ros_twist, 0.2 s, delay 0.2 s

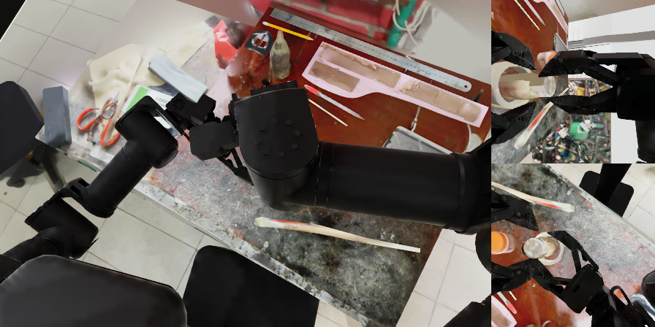R 367 -77 83, 0 0 -100, 91 42 0, 56. L 368 -84 45, -23 -95 -22, -97 24 -1, 66. Camera 192 -149 704, 24 21 -95, 27 -95 -14

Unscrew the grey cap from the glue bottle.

right_twist: {linear: {x: 0.004, y: 0.002, z: 0.000}, angular: {x: 0.00, y: 0.00, z: 0.00}}
right_gripper: {position: 0.056}
left_twist: {linear: {x: 0.000, y: 0.000, z: 0.000}, angular: {x: 0.00, y: 0.00, z: 0.00}}
left_gripper: {position: 0.066}
